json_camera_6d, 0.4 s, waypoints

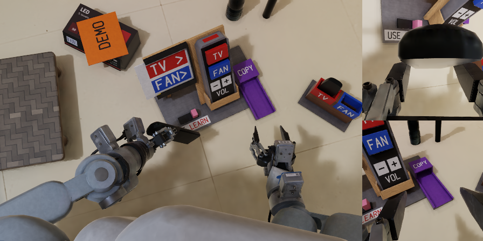R 230 22 1023, -2 -72 70, 100 -1 1, 66. L -26 34 1017, 47 -26 84, 68 -50 -53, 50. Camera 1190, 0 -25 -97
{"right": {"position": [0.230, 0.022, 1.023], "rotation": [0.001, -0.699, -0.716, 1.000, -0.013, 0.015], "gripper": 0.066}, "left": {"position": [-0.026, 0.034, 1.017], "rotation": [-0.564, -0.824, 0.053, 0.682, -0.501, -0.533], "gripper": 0.050}}

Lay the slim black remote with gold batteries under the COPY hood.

{"right": {"position": [0.188, 0.039, 1.022], "rotation": [-0.376, -0.452, -0.809, 0.831, -0.551, -0.078], "gripper": 0.067}, "left": {"position": [0.004, 0.038, 1.013], "rotation": [-0.830, -0.469, 0.301, 0.410, -0.880, -0.239], "gripper": 0.007}}
